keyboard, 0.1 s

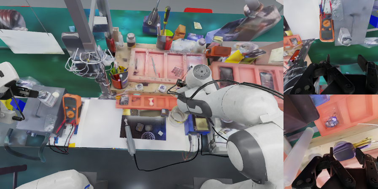R 275 985 459, 7 97 23, -92 -2 39, 54. L -439 691 301, 6 95 30, -98 -1 21, 67. Camera 1075, 2 92 39, 100 -2 0

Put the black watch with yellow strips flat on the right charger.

R> w1 x41
